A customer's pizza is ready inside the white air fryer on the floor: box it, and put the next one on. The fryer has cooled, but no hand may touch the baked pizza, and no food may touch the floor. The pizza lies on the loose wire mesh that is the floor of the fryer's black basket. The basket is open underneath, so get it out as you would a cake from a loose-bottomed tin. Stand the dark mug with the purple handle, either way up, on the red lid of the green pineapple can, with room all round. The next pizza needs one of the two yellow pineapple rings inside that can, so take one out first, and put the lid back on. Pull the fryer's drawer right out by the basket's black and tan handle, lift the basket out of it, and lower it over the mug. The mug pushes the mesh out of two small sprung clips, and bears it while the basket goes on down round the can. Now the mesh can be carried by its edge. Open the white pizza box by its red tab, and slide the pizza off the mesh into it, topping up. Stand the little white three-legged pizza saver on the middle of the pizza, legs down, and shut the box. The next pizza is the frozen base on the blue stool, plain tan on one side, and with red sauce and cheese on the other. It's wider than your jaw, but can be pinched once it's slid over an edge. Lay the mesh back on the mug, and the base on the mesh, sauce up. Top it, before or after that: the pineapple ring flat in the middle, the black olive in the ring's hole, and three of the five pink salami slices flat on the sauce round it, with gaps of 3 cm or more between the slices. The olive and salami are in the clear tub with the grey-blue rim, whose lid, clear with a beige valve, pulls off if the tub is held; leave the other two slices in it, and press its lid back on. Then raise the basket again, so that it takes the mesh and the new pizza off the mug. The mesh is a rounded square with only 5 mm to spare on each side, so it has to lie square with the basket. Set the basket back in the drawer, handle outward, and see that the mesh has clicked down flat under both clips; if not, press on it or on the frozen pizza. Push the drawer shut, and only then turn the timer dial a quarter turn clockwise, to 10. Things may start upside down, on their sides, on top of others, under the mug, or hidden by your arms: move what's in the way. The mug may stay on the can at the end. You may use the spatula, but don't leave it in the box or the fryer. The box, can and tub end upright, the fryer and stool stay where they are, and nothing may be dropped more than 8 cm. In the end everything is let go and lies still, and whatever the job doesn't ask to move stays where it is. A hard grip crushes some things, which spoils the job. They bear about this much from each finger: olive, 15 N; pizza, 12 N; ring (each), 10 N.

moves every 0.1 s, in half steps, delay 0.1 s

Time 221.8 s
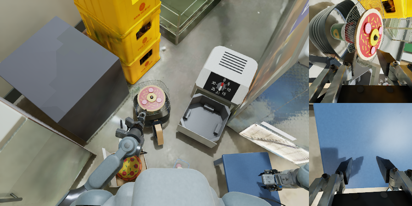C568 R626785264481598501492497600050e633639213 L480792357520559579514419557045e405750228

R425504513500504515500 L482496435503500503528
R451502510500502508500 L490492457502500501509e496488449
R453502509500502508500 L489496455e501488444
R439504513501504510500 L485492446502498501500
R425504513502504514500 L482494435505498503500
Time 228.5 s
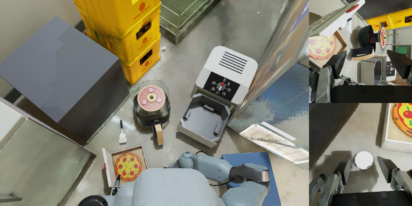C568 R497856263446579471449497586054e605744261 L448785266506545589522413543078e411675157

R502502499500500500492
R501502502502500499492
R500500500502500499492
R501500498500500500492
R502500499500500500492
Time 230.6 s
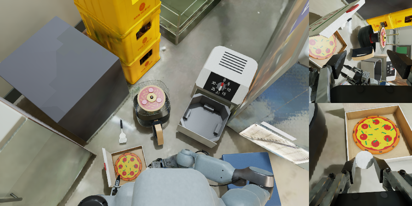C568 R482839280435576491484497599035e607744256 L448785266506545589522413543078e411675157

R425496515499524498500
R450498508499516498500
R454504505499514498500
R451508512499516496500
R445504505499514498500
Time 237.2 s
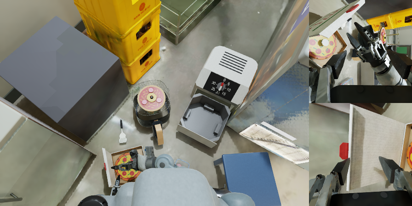C568 R438800280413549494546584528060e581760232 L448785266506545589522413543078e411675157

R495480504506492498500
R503510495
R502506501
R502504501
R502504501
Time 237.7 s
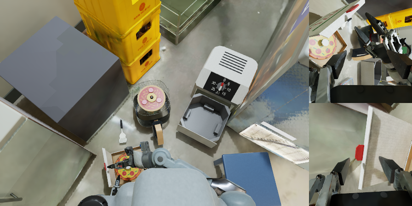C568 R436794280414550489545583533060e581760243 L448785266506545589522413543078e411675157

R502504501
hold
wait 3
R479512500
R458524497
R448528492e470502540
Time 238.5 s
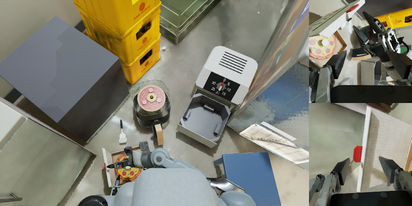C568 R433796281414550490545583533060e579760244 L448785266506545589522413543078e411675157

R450532493e477498550
R494526502
R533514507
R556512515499502498495e559476531
R557512517501502496495e561470541
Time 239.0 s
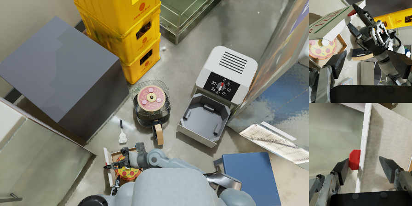C568 R431801281414550489544584532060e579759251 L448785266506545589522413543078e411675157

R566512519504498493492
R570510520502500491492
R541498511501500496492
R539498512501498498492e543466542
R556504515501498496492e556454551
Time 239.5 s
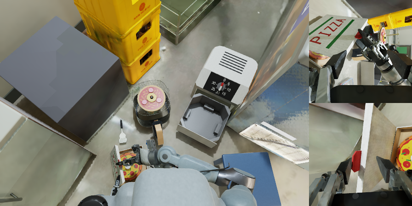C568 R445803285416554490548581532049e592753256 L448785266506545589522413543078e411675157

R551510519502498493492
R540510509501498496492
R551516511501496496492e537464527
R543520513501498496495e533462536
R539526514501496496500
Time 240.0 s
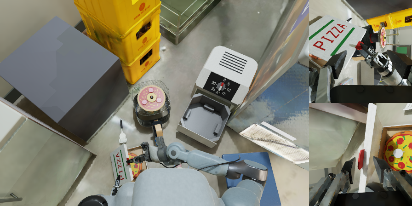C568 R459807289419558489552579534036e603744264 L448785266506545589522413543078e411675157

R546538508501494496500
R539536514500498494500
R534540509e511478524
R535546507499496498500e509476531
R536546509500496494500
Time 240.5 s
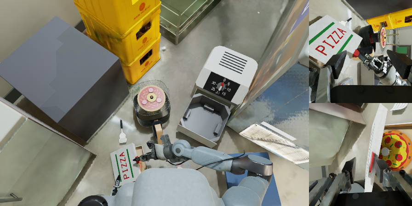C568 R467815292421559487552578535035e606739269 L448785266506545589522413543078e411675157

R527546509
R529554506500498500500
R526548505e497492518
R521550502498498501500e491494521
R523558506
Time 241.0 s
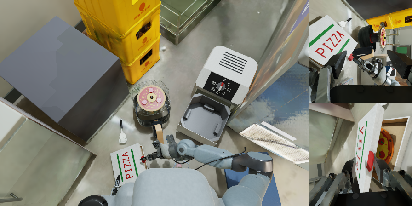C568 R475826294422560485552577537035e606737272 L448785266506545589522413543078e411675157

R523552506
R518548503500498500500
R512552499
R516560500
R515554500
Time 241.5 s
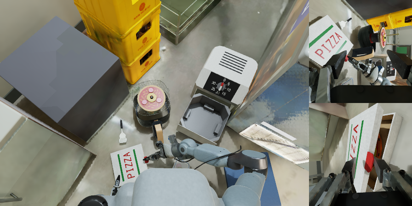C568 R479839295421559484550577538035e602739274 L448785266506545589522413543078e411675157

R508544500498498501500e475510513
R508544498e475508513
R523528506
R536510511
R541498513501500498535
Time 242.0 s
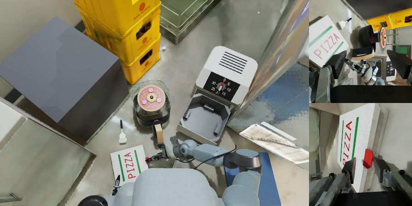C568 R483848296421559482550578538035e599740276 L448785266506545589522413543078e411675157

R539492512501500498535
R526464505500498500525
R520442505499498502507
R514426506
R514424504
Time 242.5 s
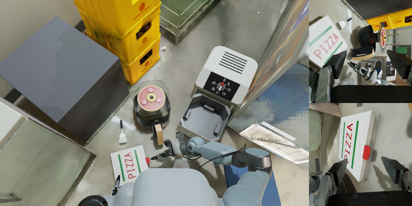C568 R492840298422560482551577538069e607734276 L448785266506545589522413543078e411675157

R513422503
R513422503
R505452503
R496482499
R495498495
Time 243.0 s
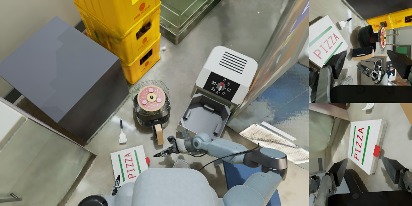C568 R496826300421559482550578538069e616725274 L448785266506545589522413543078e411675157

R497500497
R497500497
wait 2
R507480509512506490511
R514460519524512483511
R508436521529512484507
R503434518529512484500
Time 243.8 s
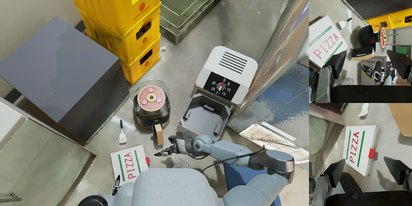C568 R499822303427568494560567543079e621722271 L448785266506545589522413543078e411675157

R504436520529512484500
R506438521527512484500
R505442526524512483500
R502446531524512483500
R498448538524514481500
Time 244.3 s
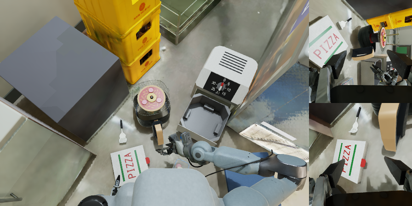C568 R503809310442579520576543548079e626717267 L448785266506545589522413543078e411675157

R497452542521516479500
R489454549519518480500
R490460555517520479500
R486466554513518480500
R487474551510516483500
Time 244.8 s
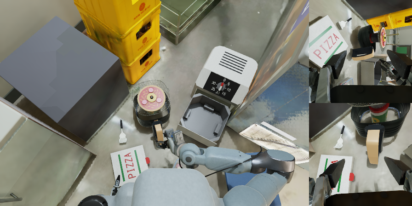C568 R503799321465584542590518540079e619723274 L448785266506545589522413543078e411675157

R490480544508512485500
R496490528504508493500e470522513
R498492523504506493500e475518507
R502494522504508491500
R494492523504508493500
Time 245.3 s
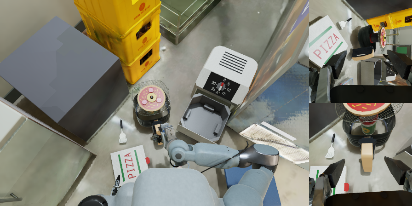C568 R501795329479585549595505532079e609729280 L448785266506545589522413543078e411675157

R498492523505506495500
R499494519503506495500
R501494518503506495500
R497492519503506495500
R499492519503506495500
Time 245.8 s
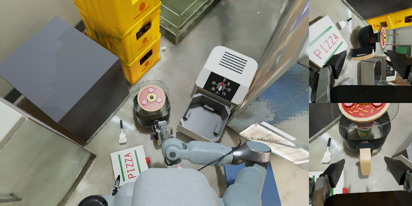C568 R500794333486585551596499527079e603732284 L448785266506545589522413543078e411675157

R497494513
R500498508
R504500505e500492508
R502498506
R501498504
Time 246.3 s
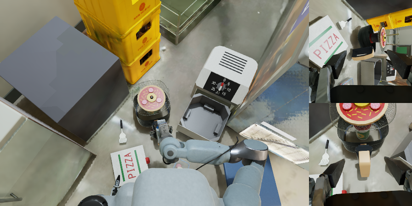C568 R500793334488584552597498526079e600732286 L448785266506545589522413543078e411675157

hold
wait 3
R499530511489500497500
R497558519477500494500
R501540525486502494500
R501540525486502494500
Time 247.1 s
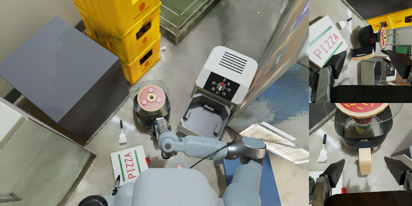C568 R500800336490589544597498526079e598731288 L448785266506545589522413543078e411675157

R497558519476500494500
R502542522484500496500e480480533
R503542526486502494500e477474538
R498558521479500493500
R502542520486500496500
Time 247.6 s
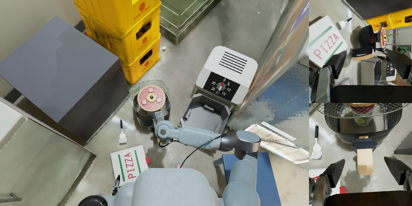C568 R498812340494596528596499527079e592729294 L448785266506545589522413543078e411675157

R507544519493502496500
R497556518493500498500e473490522
R501542510e480482524
R508534514
R497538513
